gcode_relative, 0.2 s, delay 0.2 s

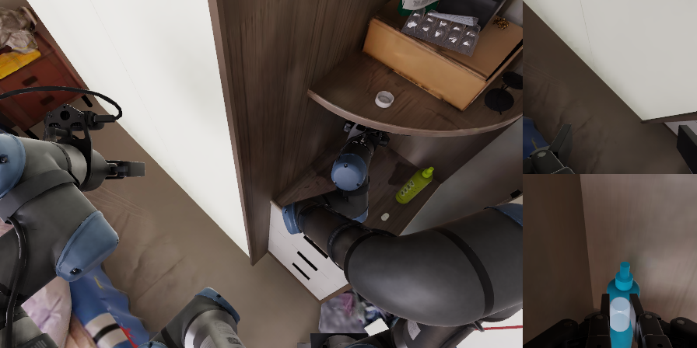R 645 -333 222, 80 -42 -43, -47 -89 1, 19. L 376 291 415, 46 -1 -89, 1 -100 2, 88. Camera 73 -10 985, 46 1 -89, 1 -100 0

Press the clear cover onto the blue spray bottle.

T1 G91 G1 X2.5 Y-3.7 Z3.6 A0.0 B0.0 C0.0 S0.0
